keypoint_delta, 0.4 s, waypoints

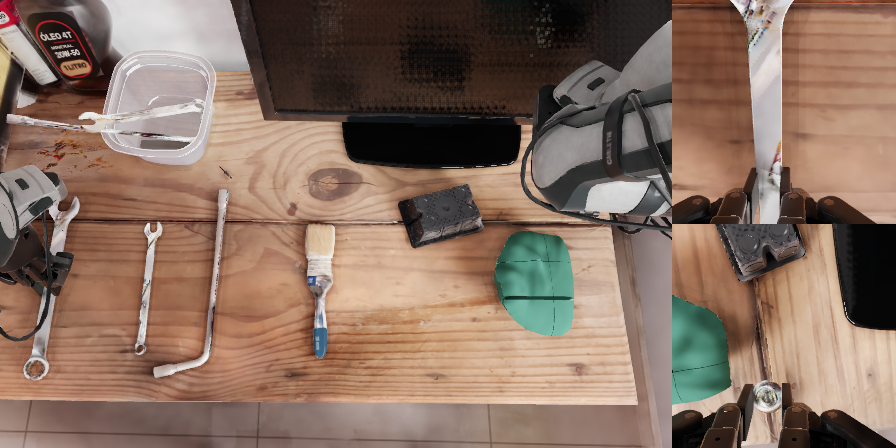R 329 769 304, 1 100 -1, 14 0 99, 24. L -441 856 181, -1 97 -25, 100 1 -1, 19. Camera 884, 0 95 31, 100 0 0

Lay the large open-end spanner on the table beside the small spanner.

R500500500503500524496500477 L500511499483499501520500501
